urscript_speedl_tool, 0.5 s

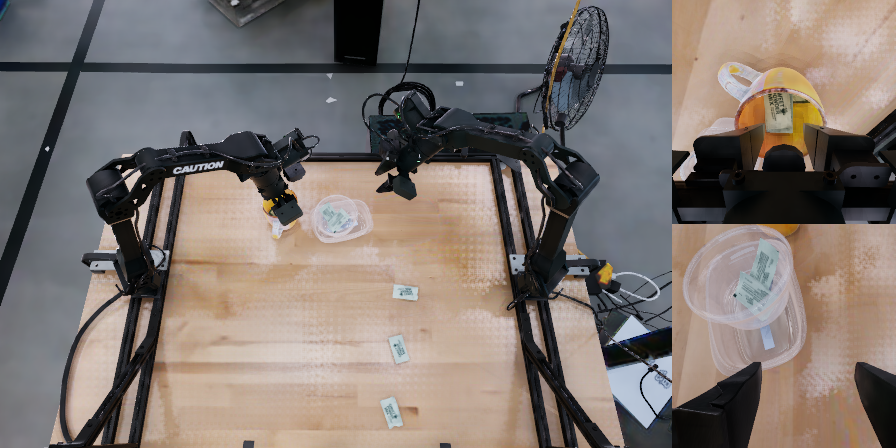R 107 913 537, -61 78 -13, -2 16 99, 49. L -130 944 497, 16 98 9, -51 0 86, 39. Camera 1039, 0 91 42, 100 0 0

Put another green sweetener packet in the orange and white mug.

speedl(in_tool([0.000, 0.000, 0.000, 0.00, 0.00, 0.00]), a=5) # right
rq_move(95) # right
speedl(in_tool([-0.027, -0.014, -0.114, 0.04, -0.06, 0.10]), a=5) # left
rq_move(94) # left
